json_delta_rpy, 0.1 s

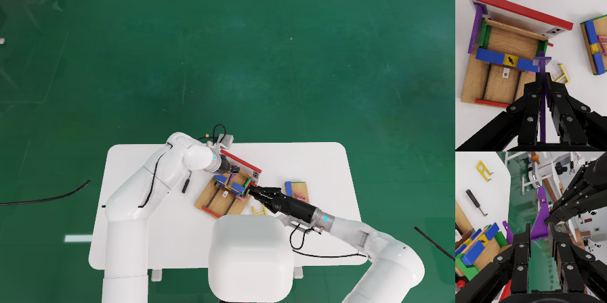R 499 -82 307, 45 87 -21, 40 2 92, 21. L 576 -7 301, 28 -31 -91, -26 -94 24, 6. Camera 75 8 1393, 47 1 -88, 4 -100 1

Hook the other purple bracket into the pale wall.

{"right": {"position": {"x": -4.1, "y": -12.8, "z": 1.8}, "rotation": {"roll": 1.4, "pitch": 1.5, "yaw": -1.8}}, "left": {"position": {"x": -0.5, "y": -11.4, "z": -9.6}, "rotation": {"roll": 0.6, "pitch": -0.7, "yaw": -1.6}, "grip": 0.00}}
